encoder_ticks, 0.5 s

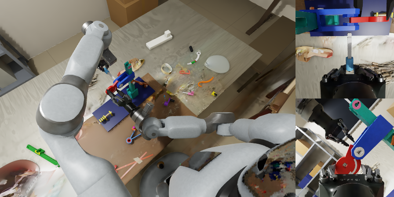R joints -49 76 -31 96 59 30 39, 572 66 243, 98 20 -2, 12 -65 -75, 70. L joints 147 84 -90 -46 0 -36 61, 703 40 252, 25 2 -97, -18 98 -2, 20. Camera 138 129 960, 36 -24 -90, -55 -83 0
1496,2917,1695,3139,2718,2387,2487,70,3726,3009,1028,1527,2053,1643,2747,20

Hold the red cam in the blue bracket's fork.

1492,2887,1710,3157,2742,2380,2469,28,3726,3009,1028,1527,2053,1643,2747,0
